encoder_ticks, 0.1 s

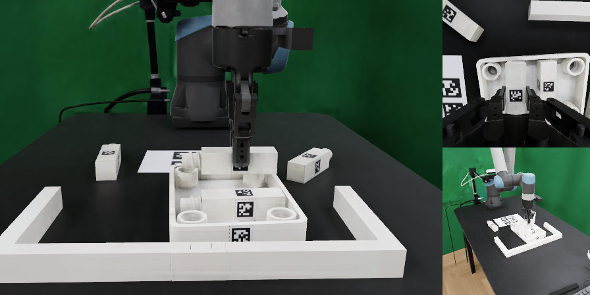R joints -194 -78 123 -135 -90 -100, 485 17 75, 0 0 -100, 100 -7 0, 28. Camera 1030 -74 232, -96 12 -27, 12 99 1
-160,1161,3448,507,1025,908,28

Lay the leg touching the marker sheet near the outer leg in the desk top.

-165,1177,3430,516,1027,855,0
